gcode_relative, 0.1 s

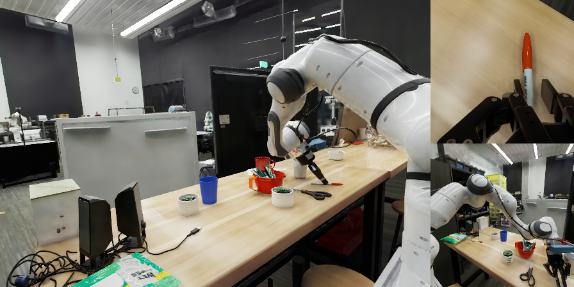R 401 -465 21, -49 -33 -81, -56 83 0, 29. Camera -23 545 351, 76 -64 -13, -65 -76 -5

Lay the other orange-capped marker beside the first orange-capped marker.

G91 G1 X1.4 Y0.5 Z3.2 A0.1 B-0.1 C0.0 S29.1
